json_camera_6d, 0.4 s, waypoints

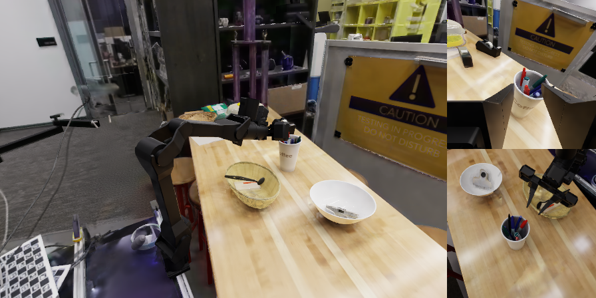R 187 -62 867, 70 -3 71, 71 5 -70, 37. Camera 536, -5 -88 -46
{"arm": {"position": [0.187, -0.062, 0.867], "rotation": [0.015, -0.998, -0.056, 0.710, 0.050, -0.703], "gripper": 0.037}}

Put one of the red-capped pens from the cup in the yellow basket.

{"arm": {"position": [0.214, -0.047, 0.895], "rotation": [0.011, -0.999, -0.048, 0.708, 0.042, -0.705], "gripper": 0.025}}
